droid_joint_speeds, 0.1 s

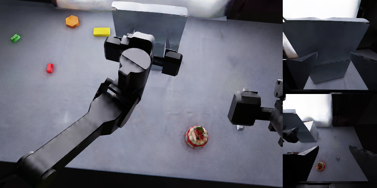R joints 1 70 75 -44 0 1, 353 -247 287, 77 1 -63, 0 -100 -2, 86. L joints -31 108 75 20 -20 -4, 514 9 227, 96 -18 -21, -18 -98 -1, 86. Camera 148 -1 747, 37 3 -93, 9 -100 0

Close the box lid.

[0.00, 0.00, 0.00, 0.00, 0.00, 0.00, 0.01, 0.04, 0.19, 0.43, -0.45, -0.01, -0.03, 0.00]
